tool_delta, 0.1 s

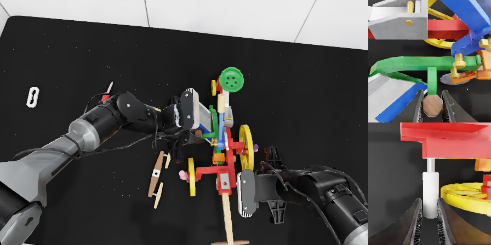R 153 725 144, -27 93 24, -5 -26 96, 13. L 33 730 252, 70 71 3, 5 -1 -100, 16. Camera 800, 0 93 36, 100 0 0

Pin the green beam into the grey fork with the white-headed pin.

R501502501500500499487 L500500500500500500484
